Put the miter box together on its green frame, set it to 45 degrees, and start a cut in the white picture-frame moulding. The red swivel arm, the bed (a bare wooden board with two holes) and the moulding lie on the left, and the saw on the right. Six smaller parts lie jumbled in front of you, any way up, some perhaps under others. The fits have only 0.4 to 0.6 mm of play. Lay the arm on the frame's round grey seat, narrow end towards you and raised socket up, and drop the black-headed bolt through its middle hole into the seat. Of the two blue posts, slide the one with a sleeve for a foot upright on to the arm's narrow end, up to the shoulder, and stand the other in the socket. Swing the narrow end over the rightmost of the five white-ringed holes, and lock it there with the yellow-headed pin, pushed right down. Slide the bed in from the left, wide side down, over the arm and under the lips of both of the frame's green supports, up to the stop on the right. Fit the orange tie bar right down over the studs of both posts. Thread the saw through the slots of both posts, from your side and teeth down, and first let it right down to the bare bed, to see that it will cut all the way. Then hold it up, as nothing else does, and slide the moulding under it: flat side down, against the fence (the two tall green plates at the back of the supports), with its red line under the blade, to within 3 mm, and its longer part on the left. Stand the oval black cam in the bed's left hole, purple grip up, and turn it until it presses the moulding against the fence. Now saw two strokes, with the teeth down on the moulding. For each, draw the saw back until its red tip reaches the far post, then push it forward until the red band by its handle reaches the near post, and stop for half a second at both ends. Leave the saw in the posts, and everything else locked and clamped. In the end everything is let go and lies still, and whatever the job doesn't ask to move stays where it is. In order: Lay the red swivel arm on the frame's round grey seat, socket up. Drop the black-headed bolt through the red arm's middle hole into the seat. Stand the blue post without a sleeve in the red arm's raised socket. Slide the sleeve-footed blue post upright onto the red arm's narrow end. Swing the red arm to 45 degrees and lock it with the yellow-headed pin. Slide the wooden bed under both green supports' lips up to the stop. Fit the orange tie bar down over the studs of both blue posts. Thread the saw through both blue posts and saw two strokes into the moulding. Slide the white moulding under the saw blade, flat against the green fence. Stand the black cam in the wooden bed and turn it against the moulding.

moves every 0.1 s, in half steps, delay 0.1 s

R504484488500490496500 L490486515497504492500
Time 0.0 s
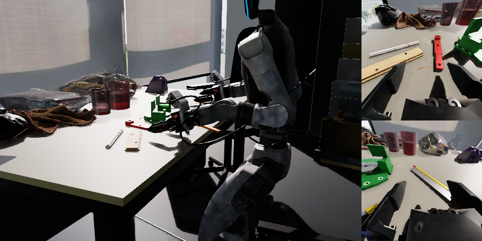C515 R521566593408521532530488595082e604555556 L484572502416533542547505588082e563556466

R506468479500478491500 L480472530492508485500
R511470461498464486500 L468474551487512473473
R513480451496454482500 L463494560483514462473
R517492444496448478500 L462522566481514457482
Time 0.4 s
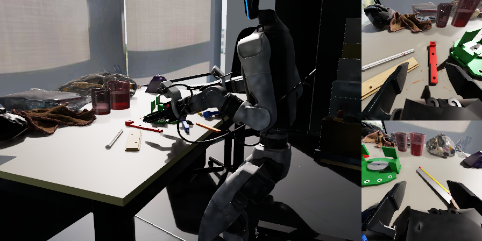C515 R523561586405530510506486599082e607552562 L476566513425545548555504583056e548557470

R519496440496444478500 L462544562479514456495
R520500438495442475500 L479548532483508467500
R519500440496442478500 L496534509489504481500
R521500441496442476500 L504516497495500493500
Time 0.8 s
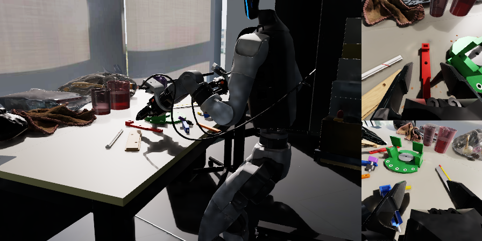C515 R525561577411541480473488596082e608547571 L473571519435560546559501581053e534556476

R522502442495442475500
R524504443496442473500
R524504443494444472500 L497496501
R517504466496464482500
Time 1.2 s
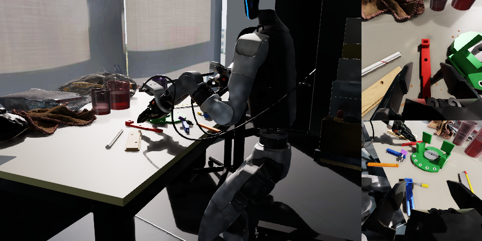C515 R527560565432552449438495578082e604542579 L473572519436561546559502580053e534556476

R511504487496486491500
R505504503
R501498507
R498498508
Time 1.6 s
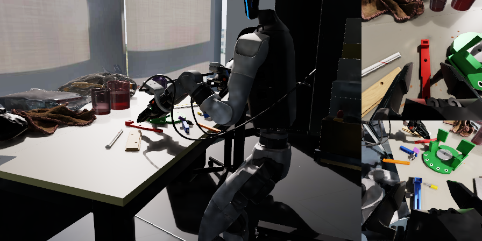C515 R529561562438554443432499574082e602540582 L473571519436561546560502580053e533556477

R497498510
R498498508
R499498506
R498498504
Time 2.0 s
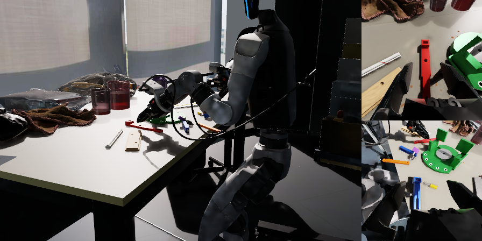C515 R529561563437554444433499574082e602540582 L473571519436561546559502580053e533556477

hold
hold
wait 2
L496512504503500499488
L492524507503498499488
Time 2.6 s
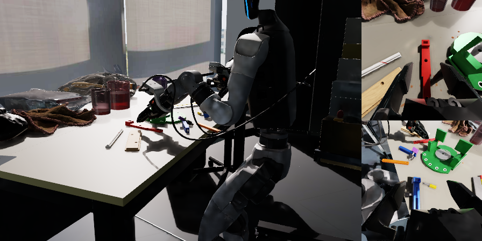C515 R528561564437554444433499574082e602540582 L472572519436561546559501581044e534556477

L490530511503498499494
L494532513
L494524508
L496516507
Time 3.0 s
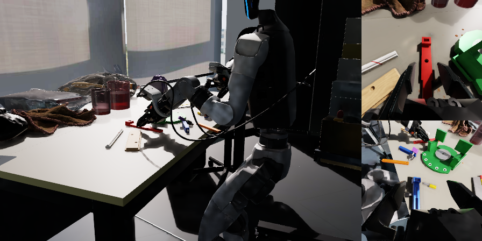C515 R528561564437554444433499574082e602540582 L471577520436561546558500581041e534556477

L501508507499502502460
L502504505499502502460
L504502504502502501475
L503502504502502501479
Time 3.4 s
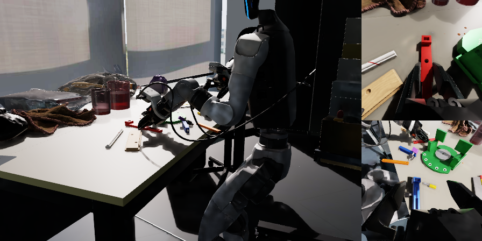C515 R528561564437554444433499574082e602540582 L470577521436561546559500581022e535556477

L503502504500502500479
L504502502500500500479
L504502502
hold
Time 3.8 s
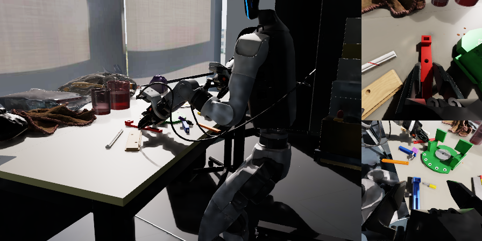C515 R528561564437554444433499574082e602540582 L470577521435561546559500581022e535557477

L504502502
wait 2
L500472500
L500440500
L497414501503498504490
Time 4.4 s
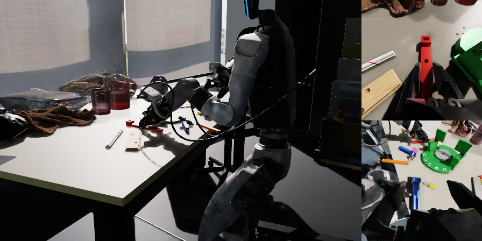C515 R528561564437554444433499574082e602540582 L471572521436561546559501581022e532555479

L497404501504498504490
L506404510505496507490
L512400520508494511490
L529396548513496513490
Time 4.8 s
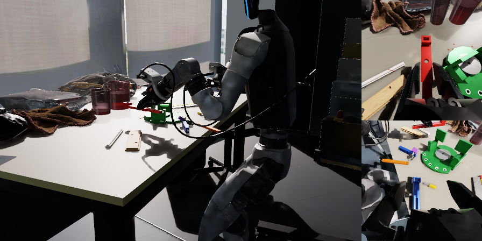C515 R528561564437554444433499574082e602540582 L471555523430556544555504583022e525552485

L537390568519496516490
L547410584517492515490
L550434588513488513490e489484553
L549478590506486505490e506494546
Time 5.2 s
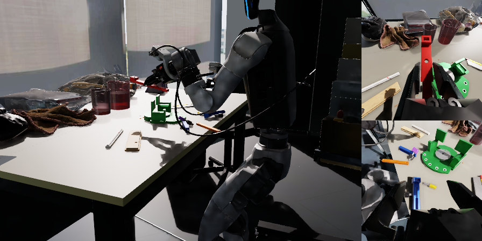C515 R528561564437554444433499574082e602540582 L478541536423545546552501586022e522550492

L545508585502484501490
L532554570497484492490
L519584552490486488490
L508606529487490485490
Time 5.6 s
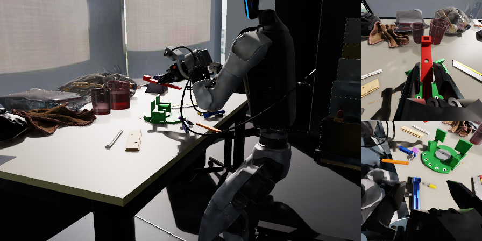C515 R528561564437554444433499574082e602540582 L486552550423551538545501589022e528552498

L504610520491496482490e533520492
L497600510494498486490e527518487
L495588506496498491490
L493548505
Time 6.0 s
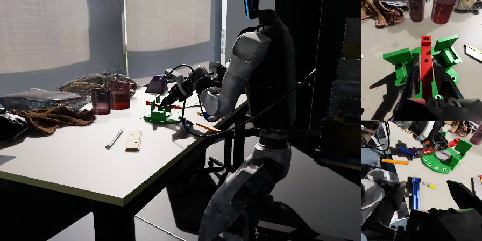C515 R528561564437554444433499574082e602540582 L487570551428561535544501590022e532555496

L494516504
L494496504
L494494504
L495494502
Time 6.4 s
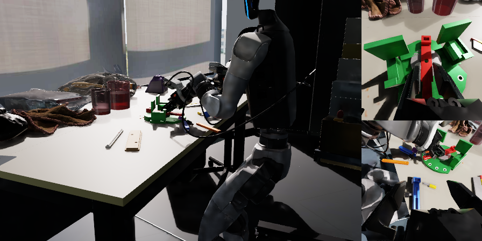C515 R528561564437554444433499574082e602540582 L487572551429561534544501590022e533555495

L495494502
L495494502
L495494502
hold
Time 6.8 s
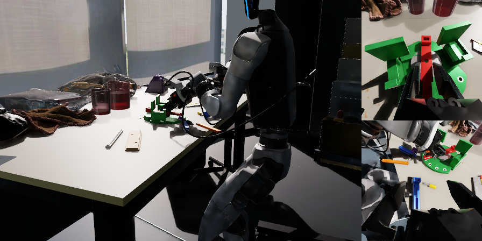C515 R528561564437554444433499574082e602540582 L486572551428560534544501590022e533555495

hold
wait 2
R506500496514482498500 L500502500500498500490
R513502493530464499500 L501504498
R516504490540450500500 L503506499
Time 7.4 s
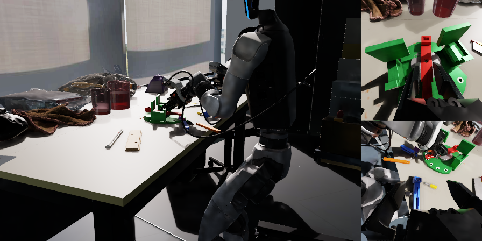C515 R529560563443558442426495567082e600538584 L486572551427560534543501590022e533555495

R517506488540448500500 L504510502
R517506488540448500489 L504508502501500498514
R517508488538448499489 L504506502501500498510
R519506489541448498487 L503504499501500498508
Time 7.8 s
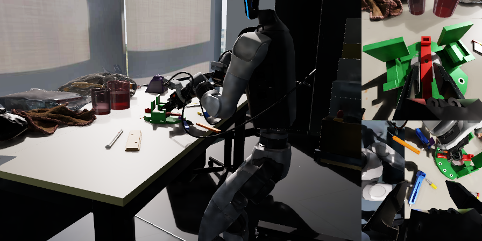C515 R531560560462573443409481537072e595532589 L486572552427560534543501590032e533555495

R519506489541448498492 L504506500
R518508491541448498489 L510476494502506501500
R518508491541446498492 L516444486503510504500
R519508494541446498489e460466513 L512420481506524505500
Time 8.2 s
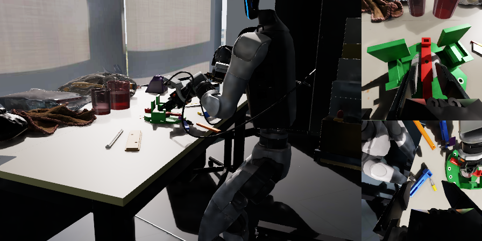C515 R534560558480586453403477500057e588527592 L486568551427558536544501590032e531555494

R519506494541448498492e458462512 L504414482510536507500
R521508493542448496493 L496420482509548509500
R521510490539448497500 L494428481511556510500
R518508491541448498500 L493444483507562508500
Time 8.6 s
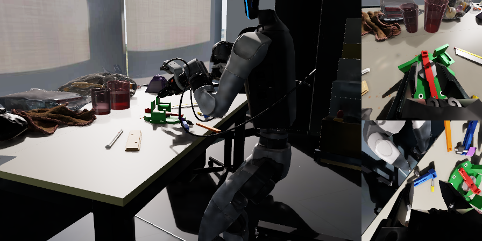C515 R537561556493596474411483459047e579521594 L485553547438551559569500573032e523550486

R515506492541448498500e445478497 L493456483506562505500
R512514495538452499500e446476495 L491468482503562504500
R515528496535458497500 L485474481501560503500e463426412
R513552496524470496500 L480488481496558500500
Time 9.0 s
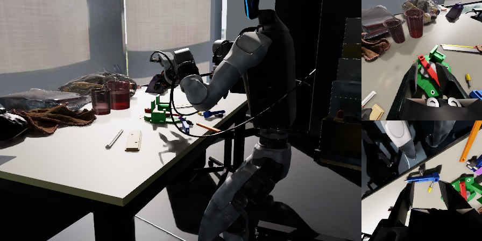C515 R539563554498600493425494435047e571520593 L484548543461550577590502545032e515541474

R503564499518476500500 L480502481492558498500
R498546504513488502500e485500495 L477522479490556497500
R495522502507494504500e485482499 L471538474486554497500
R497506501 L477530479489534499500
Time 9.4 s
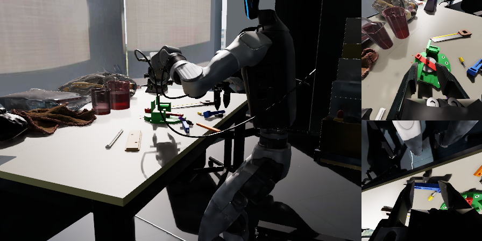C515 R540571554498600502432501427047e568521592 L481553541495556582600500506032e511530467

R502504496 L481514484496512500500
L487498489
R496498498 L486488493
R496498498 L486488493
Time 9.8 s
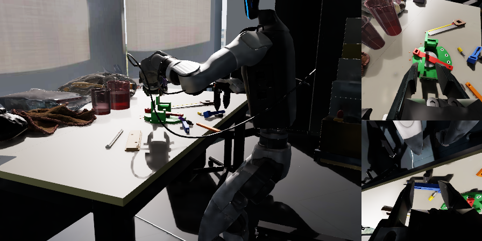C515 R540571554499600502432501427047e567520592 L481554540499558582600500501032e510529467

L486490493
L487490494
L491490496
L496494498
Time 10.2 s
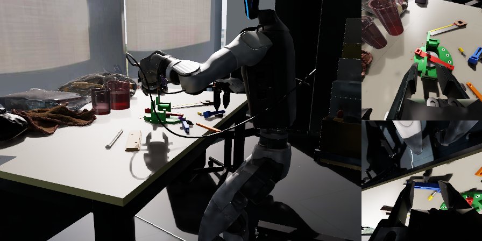C515 R540571554498600502432500427047e567520592 L479553539497557582600500503032e510529467

hold
hold
hold
R500516500503498504487
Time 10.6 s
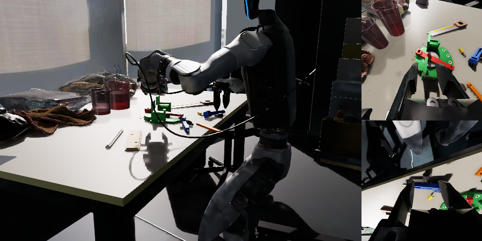C515 R540571554498600502432500427047e567520592 L479553539497557582600500504032e510529467

R500530500504496506487
R497536501504498506493
R496534503e491502496
R496524503e487492498
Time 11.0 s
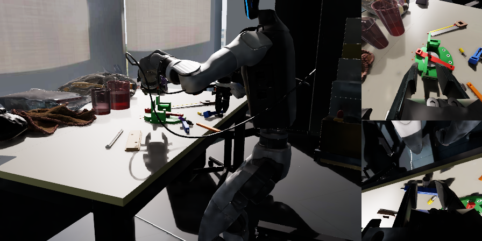C515 R540576553495600503433499426034e567522591 L479553539497557582600500504032e510529467

R500516504
R504510502501502498466
R501504503501500498466
R501502503500500500482
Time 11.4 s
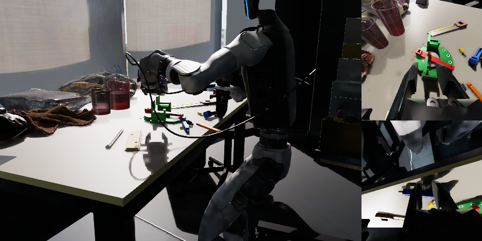C515 R540578553495600504433500426016e566521591 L479553539497557582600500504032e510529467

R501502503500500500484
R501502503500502500484
R502502501500500500484
hold
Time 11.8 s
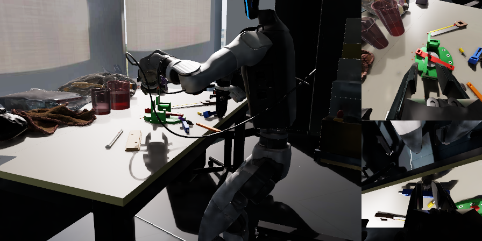C515 R540578553495600504433499426016e566521591 L479553539497557582600500504032e510529467

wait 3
R510498494 L509518496499516502530
R518496487 L519534489499530502530
R510464485493508501490 L523548485497540501538
R494430486487514504490 L527552487497542501523
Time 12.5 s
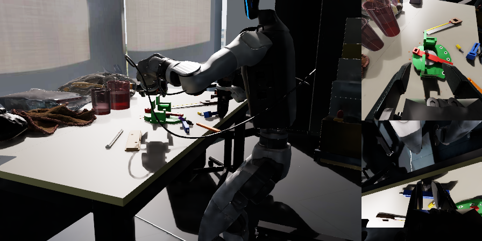C515 R541577552494600503432498427016e566520592 L482557537508557582599501490071e511530467

R474420489476526508490e512446513 L520536492498528499511
R466432487469532509490e519452512 L510518498499514502500
R459454488463540511490 L506506501
R453466487460542513490 L505504503
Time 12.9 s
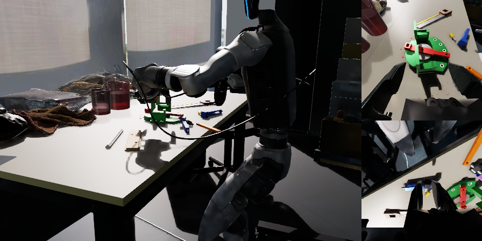C515 R536565552489599489420484442016e569515594 L484561536516558580598502478082e511531468

R444472492459546515490 L504504502
R441474493458546517490 L504504502
R437476495458546517490 L502504501
R438476498460546518490
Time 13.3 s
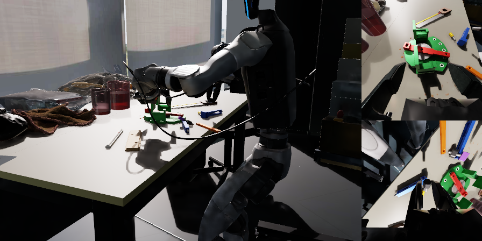C515 R527562551474591468409466478016e574516594 L484562536517558580597502478082e511531468

R436476497460548518490
R436478497460548518490
R436478497460548518490
R436478499460548518490
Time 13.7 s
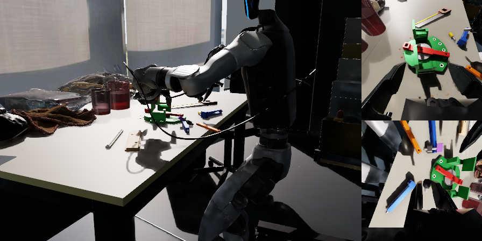C515 R518561551458580458410458510016e576521594 L484562536517558580597501478082e511531468

R435478501459548520490
R435478501459548520490
R434478503461548521490
R436478504462548519490
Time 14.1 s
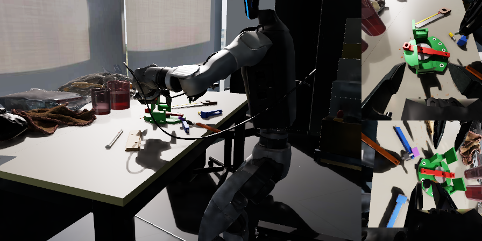C515 R508560551436563456424458550016e577531591 L484562536517558580597502478082e511531468

R436480506462548519490
R438482507462548519490
R437484509462548519490
R437486509462548519490
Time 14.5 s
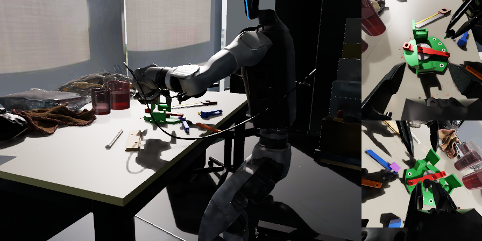C515 R498560551419547464447468579016e576542583 L484562536517558580597502478082e511531468

R439488510462548519490e490562439
R441490511461548521490e488558434
R442492513465546521490
R445494515468544520490
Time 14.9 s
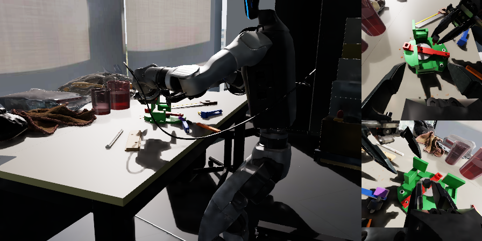C515 R489562552408533480475487596016e574551573 L484562536517558580597502478082e511531468

R455506509474534516490
R465514507479526514490
R479504503487514512490
R488494496494506508490
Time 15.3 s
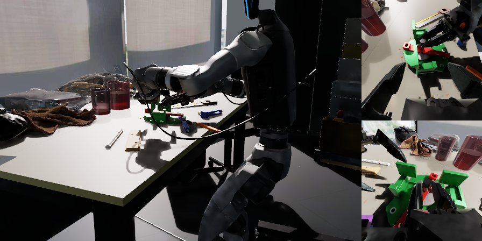C515 R484566553404527492490497599016e573555566 L484562536517558580597502478082e511531468

R494488495
R496488494
R496488494
R497486492
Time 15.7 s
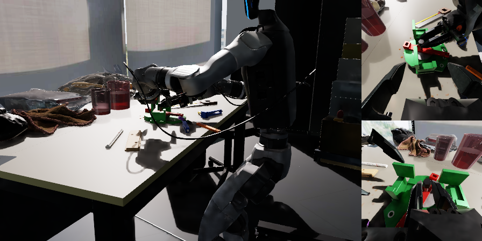C515 R484566554404527493491497600016e573555565 L484562536517558580597502478082e511531468

R496486494
R496488494
R497492496
R499494497
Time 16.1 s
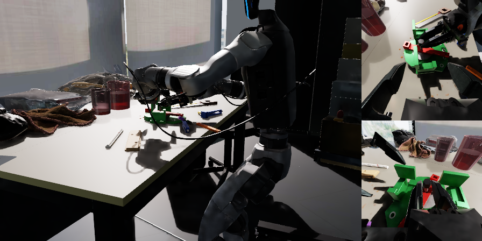C515 R484565553404526492491497600016e573555565 L484562536517558580597502478082e511531468

R499496497
hold
hold
hold
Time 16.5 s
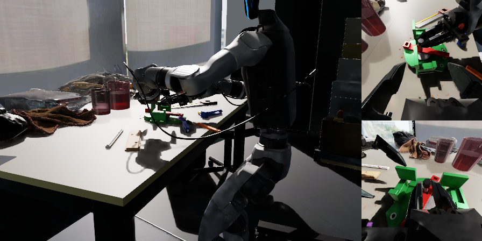C515 R484565553404525492491497600016e573555565 L484562536517558580597502478082e511531468

hold
R503500504500496500490
R506502505499494502490
R504502504
R503506504
R503510504
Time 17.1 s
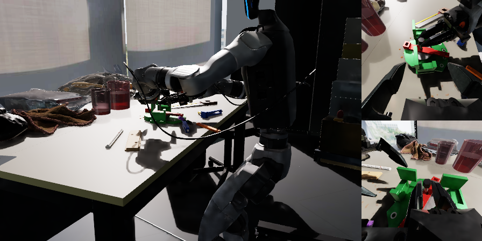C515 R484564553403523489488497599016e573555566 L484562536517558580597502478082e511531468

R503510504
R504512502
R504512500
R503512504
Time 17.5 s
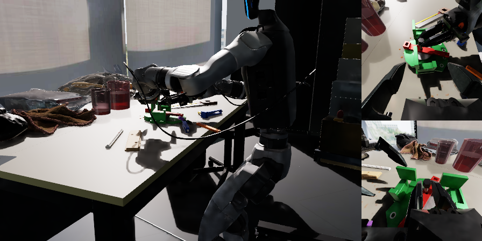C515 R484565553403523489489497599016e574555566 L484562536517558580597502478082e511531468

R501512507
R503512504
R503508499
R503508499
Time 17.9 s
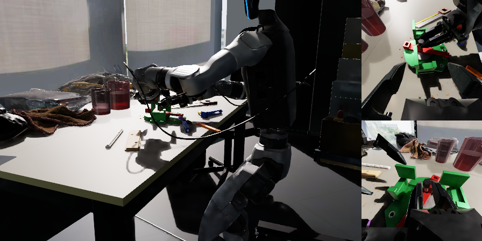C515 R484565553403523489488497599016e574555566 L484562536517558580597502478082e511531468

R501510503
R503510504
R503508504
R501506503
